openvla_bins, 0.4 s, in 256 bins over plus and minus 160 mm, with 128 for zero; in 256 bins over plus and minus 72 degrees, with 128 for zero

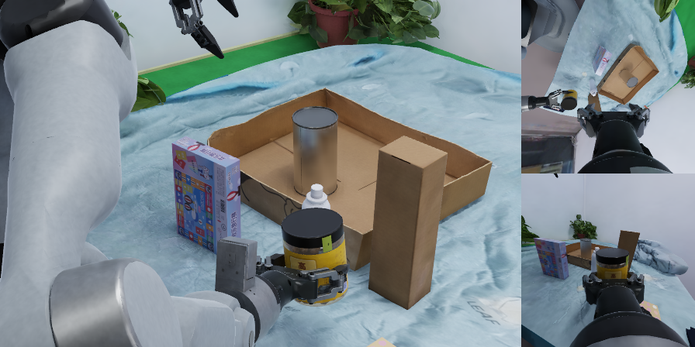R 81 122 1128, 49 -18 85, 87 12 -48, 84. L -46 -200 1190, 54 66 53, 18 -71 68, 102. Camera 809, 0 -87 -50

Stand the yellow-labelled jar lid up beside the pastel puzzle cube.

144 179 145 136 153 153 106 128 127 128 128 128 128 255
